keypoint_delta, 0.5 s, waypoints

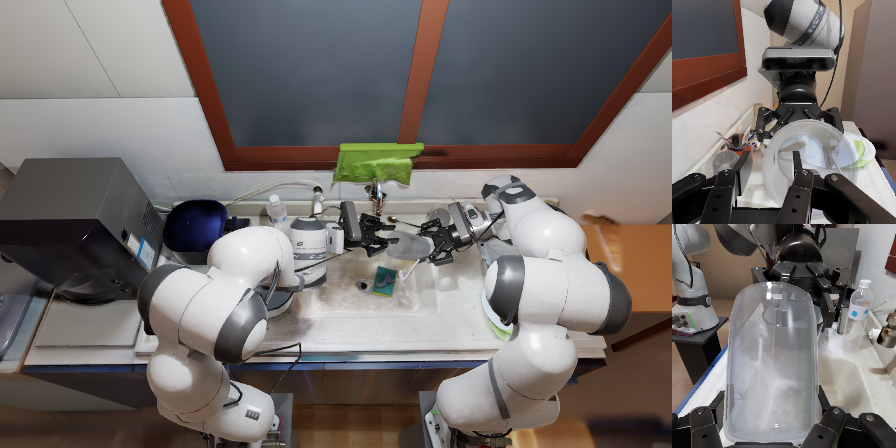R 234 1029 566, -91 39 -13, -15 0 99, 75. L 164 977 590, 96 22 15, 16 0 -99, 42. Camera 1277, 0 84 54, 100 0 0

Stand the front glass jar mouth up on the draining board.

R500500500494500540505501460 L511505505500501504501501495
